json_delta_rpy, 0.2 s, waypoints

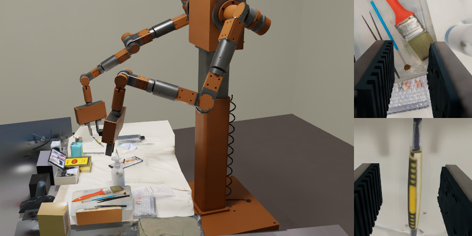R 571 -284 58, -10 0 -100, -96 -25 9, 32. L 583 382 239, 18 -14 -97, -40 -91 5, 18. Base. Camera 773 1802 887, -29 -89 -34, -95 31 0

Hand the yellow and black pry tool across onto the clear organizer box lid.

{"right": {"rotation": {"roll": 0.1, "pitch": 0.0, "yaw": 0.1}}, "left": {"position": {"x": -18.7, "y": -28.2, "z": 35.3}, "rotation": {"roll": -1.1, "pitch": -2.2, "yaw": -8.2}}}
